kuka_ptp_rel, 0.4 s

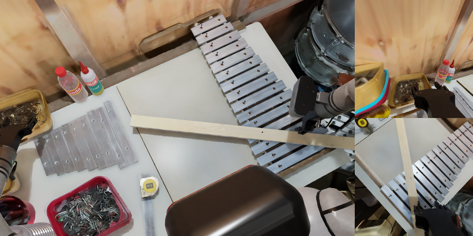R joints -12 90 -79 -115 -132 -102 132, 170 -404 104, 7 -1 -100, 75 -66 6, 56. L joints -19 -115 54 73 133 57 -131, 518 332 152, 79 -20 -58, -25 -97 0, 64. Camera 121 33 907, 26 -13 -96, -45 -90 0

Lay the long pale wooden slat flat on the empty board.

R: PTP_REL {A1 -1.66, A2 -1.22, A3 -4.70, A4 -2.39, A5 -3.64, A6 -2.40, A7 -1.00}
R: GRIP(55.3)
